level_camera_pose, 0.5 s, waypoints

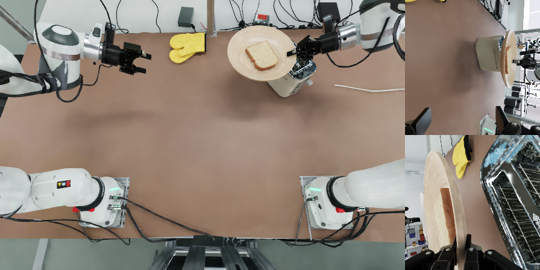R 373 680 602, -86 51 7, 51 86 -5, 12. L -240 632 522, 86 51 6, 50 -86 4, 88. Camera 935, -3 95 32, 100 3 0
R593670401414551507551586495012 L440658380586551506550414504088

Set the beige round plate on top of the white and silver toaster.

R611672404414551506551586495000
